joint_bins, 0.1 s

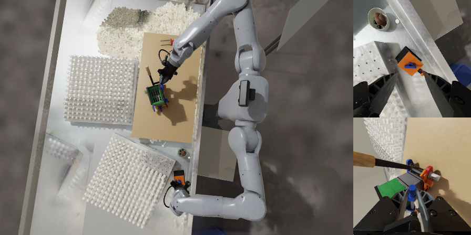R joints 45 -34 -60 -115 -148 6 -15, 454 -90 187, 43 64 -63, -65 -26 -71, 16. L joints -107 -20 127 -94 -1 -43 -64, 278 533 118, 0 0 -100, -81 59 0, 56. Camera 334 175 1167, 1 -7 -100, -99 -10 0

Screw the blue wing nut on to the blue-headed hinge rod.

128 128 128 128 128 128 128 0 128 131 129 128 132 127 130 164
